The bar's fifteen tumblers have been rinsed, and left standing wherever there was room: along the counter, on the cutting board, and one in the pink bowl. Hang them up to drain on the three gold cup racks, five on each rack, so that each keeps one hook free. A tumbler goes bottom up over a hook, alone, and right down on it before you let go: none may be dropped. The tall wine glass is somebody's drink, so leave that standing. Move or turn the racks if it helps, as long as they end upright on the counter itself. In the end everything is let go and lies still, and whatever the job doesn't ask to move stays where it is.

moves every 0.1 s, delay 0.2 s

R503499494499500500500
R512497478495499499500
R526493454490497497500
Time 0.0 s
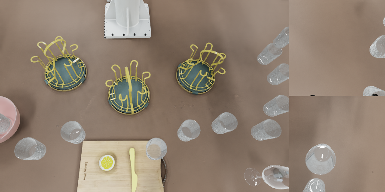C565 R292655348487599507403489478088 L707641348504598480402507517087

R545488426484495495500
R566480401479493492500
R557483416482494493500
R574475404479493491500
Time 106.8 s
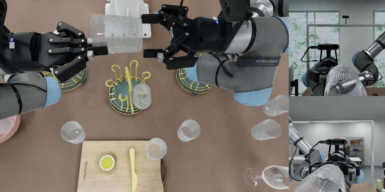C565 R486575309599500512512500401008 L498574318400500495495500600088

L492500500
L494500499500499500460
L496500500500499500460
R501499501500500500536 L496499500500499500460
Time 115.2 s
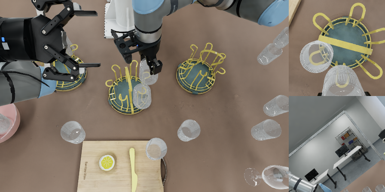C565 R485568309600500505504562422088 L512651347508600502452502588067

L501526500
L501527500
L501527500
L501526500
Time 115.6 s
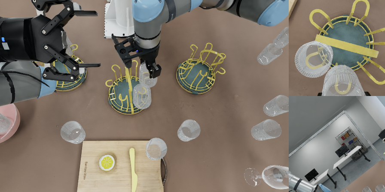C565 R485568309600500505504562422088 L512657347508600502452502588067

L501523500
L501520500
L501517500
L501514500
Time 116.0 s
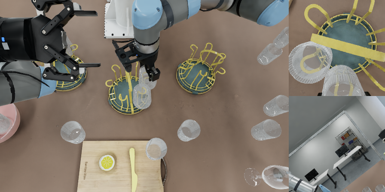C565 R485568309600500505504562422088 L512663347508600502452502588067

L501511500
L502508500
L502506499500499500514
L502505499500499500512
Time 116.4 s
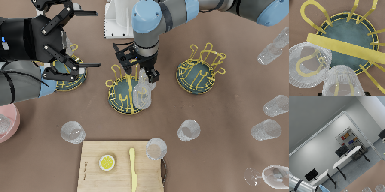C565 R485568309600500505504562422088 L512666347508600502452502588067

L501503499500499500512
L501502500500500500512
L501495500500500500509
L501489500
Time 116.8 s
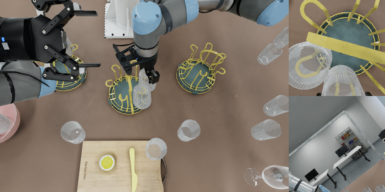C565 R485568309600500505504562422088 L512666347508600502452502587079

L501483500
L501478499
L501475498
L500474498
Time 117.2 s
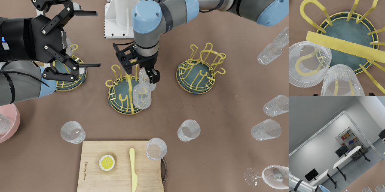C565 R485568309600500505504562422088 L512664348508600502452502588079

L500473499
L500473499
L500473499
L501473499
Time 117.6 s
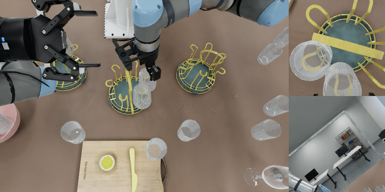C565 R485568309600500505504562422088 L512658348508600502452502588079

L501473498
L501473498
L500473498
L500474498
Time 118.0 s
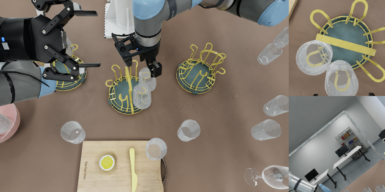C565 R485568309600500505504562422088 L512652348508600502452502588079

L500474499
L501474499
L501479499
L501485499
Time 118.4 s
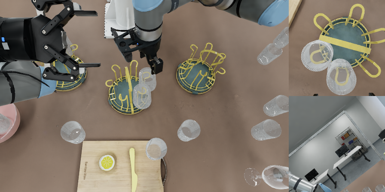C565 R485568309600500505504562422088 L512646348508600502452502588079

L500490499
L500494498
L500496498
L500498498
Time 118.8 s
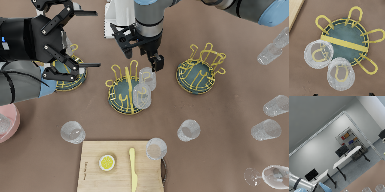C565 R485568309600500505504562422088 L512643348508600502452502588079

L501499499
hold
hold
hold
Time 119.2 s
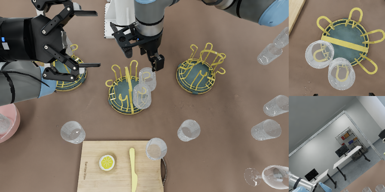C565 R485568309600500505504562422088 L512642347508600502452502587079

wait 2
L510507491500498499500
L538520467499493499500
L583538434498486499500
L578536438498487499500
L625548414497480499500
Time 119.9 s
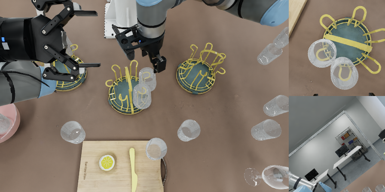C565 R485568309600500505504562422088 L517645343508600502449503586079

L602537434498484499500
L653544418497478500500
L623533438498483500500
L595524455498487500500
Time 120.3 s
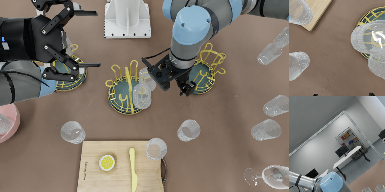C565 R485568309600500505504562422088 L548657322509600501435505576079

L638528450497482501500
L610521463498486501500
L665526458496479502500
L632519470497483501500
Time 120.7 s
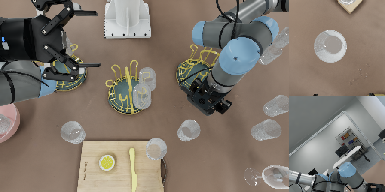C565 R485568309600500505504562422088 L578663311508600500426506567079

L601513480498487501500
L626514486497485502500
L640513492497483502500
L619511495497486502500
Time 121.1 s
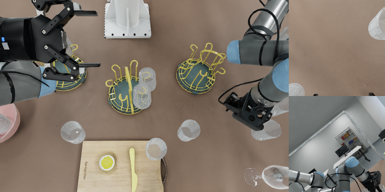C565 R485568309600500505504562422088 L608667305507600499417507556079

L604509499498488502500
L567505502499492501500
L541503502499495501500
L522502501
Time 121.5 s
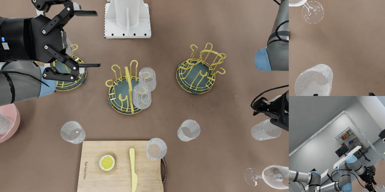C565 R485568309600500505504562422088 L634670304506600497412507547079

L511501500
L505501500
L503500500
hold
